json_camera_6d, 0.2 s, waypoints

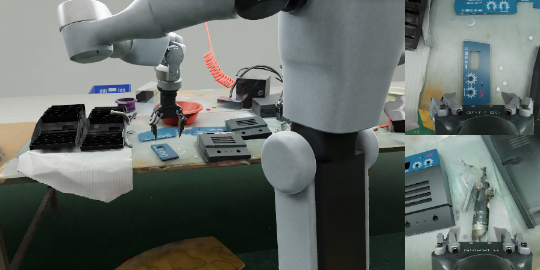R 333 -71 1299, -5 77 64, 100 6 1, 61. L -119 9 1141, -6 87 48, 92 -14 37, 83. Camera 449, 0 -95 -32
{"right": {"position": [0.333, -0.071, 1.299], "rotation": [0.035, -0.638, 0.769, 0.998, 0.063, 0.007], "gripper": 0.061}, "left": {"position": [-0.119, 0.009, 1.141], "rotation": [-0.394, -0.463, 0.794, 0.917, -0.141, 0.373], "gripper": 0.083}}

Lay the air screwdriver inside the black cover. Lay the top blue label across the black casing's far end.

{"right": {"position": [0.341, -0.068, 1.306], "rotation": [0.080, -0.578, 0.812, 0.997, 0.046, -0.065], "gripper": 0.054}, "left": {"position": [-0.123, 0.016, 1.152], "rotation": [-0.402, -0.364, 0.840, 0.915, -0.132, 0.381], "gripper": 0.076}}
